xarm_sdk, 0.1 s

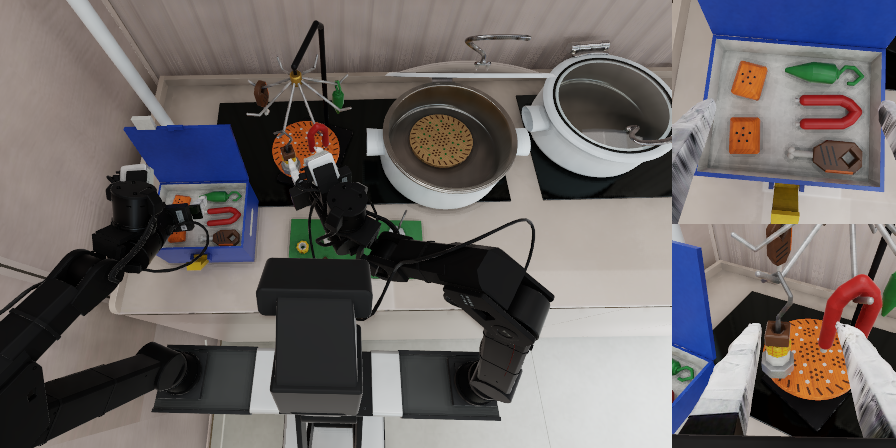R 361 43 286, 89 45 -10, 45 -89 0, 50. L 293 296 230, 76 9 -65, 12 -99 1, 100. Camera 9 -31 844, 37 2 -93, 3 -100 -1
right.set_servo_cartesian([361.0, 43.4, 285.9, 179.7, -84.0, 27.0])
right.set_gripper_position(420)
left.set_servo_cartesian([292.6, 296.0, 230.1, 179.5, -49.5, 7.3])
left.set_gripper_position(845)

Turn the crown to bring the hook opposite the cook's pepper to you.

right.set_servo_cartesian([361.0, 43.3, 285.8, 179.2, -84.0, 27.5])
right.set_gripper_position(418)
left.set_servo_cartesian([277.8, 294.1, 224.5, 179.3, -49.4, 7.4])
left.set_gripper_position(850)
